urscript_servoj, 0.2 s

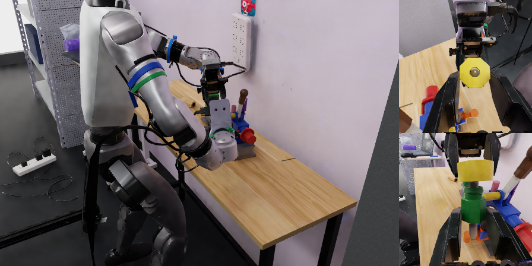R joints -25 -39 61 46 54 -56 53, 241 -61 136, 26 96 -10, 96 -25 9, 26. L joints -48 29 -50 24 -25 -9 -63, 244 -38 182, -18 -90 -39, -96 24 -11, 33. Camera -87 -875 585, 28 83 -48, 95 -32 0
servoj([-0.4374, -0.6862, 1.0647, 0.8063, 0.9439, -0.9781, 0.9289]) # right
rq_move(172) # right
servoj([-0.8457, 0.5020, -0.8650, 0.4132, -0.4341, -0.1585, -1.0951]) # left
rq_move(151) # left

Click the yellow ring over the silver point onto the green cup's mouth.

servoj([-0.4366, -0.6839, 1.0648, 0.8033, 0.9446, -0.9903, 0.9337]) # right
rq_move(255) # right
servoj([-0.8385, 0.5000, -0.8773, 0.4091, -0.4166, -0.1459, -1.0840]) # left
rq_move(255) # left
